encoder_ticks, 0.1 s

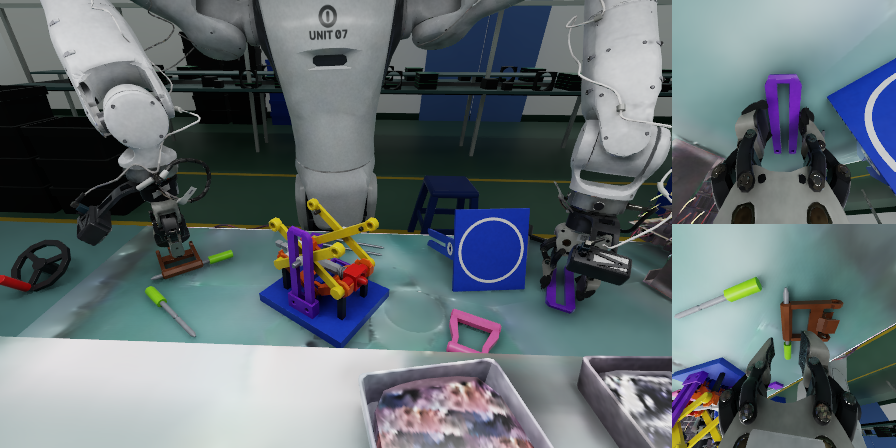R joints -138 53 109 -109 125 41 -11, 341 -283 62, -5 -3 -100, -83 -56 5, 34. L joints 149 50 -94 -87 -20 -15 -13, 397 425 16, 14 -8 -99, -54 -84 -1, 40. Camera 844 18 394, -87 0 -49, 0 100 0
483,2651,3284,809,3471,2512,1920,34,3740,2617,984,1060,1824,1873,1900,40

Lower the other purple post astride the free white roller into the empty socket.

483,2651,3284,809,3471,2512,1920,33,3691,2606,1005,1030,1830,1869,1886,0
